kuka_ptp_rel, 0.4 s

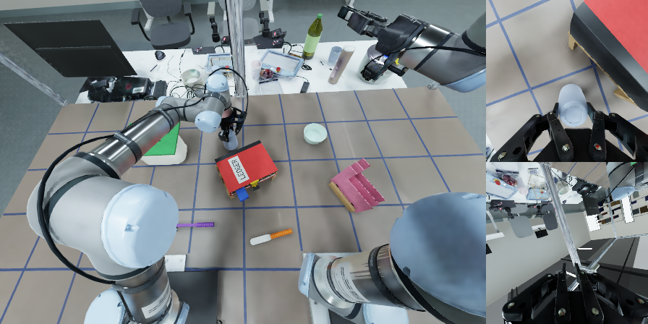R joints 64 -77 67 6 23 21, 705 -298 568, 77 64 2, -62 73 30, 22. L joints -105 -127 -76 -67 89 96, 659 60 103, 0 -1 -100, -94 33 0, 63. Camera 181 -34 810, 42 3 -91, -2 -100 -5

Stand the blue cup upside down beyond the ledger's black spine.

R: GRIP(22.1)
L: PTP_REL {A1 0.02, A2 -0.07, A3 0.12, A4 -0.09, A5 -0.16, A6 0.00}
L: GRIP(23.3)
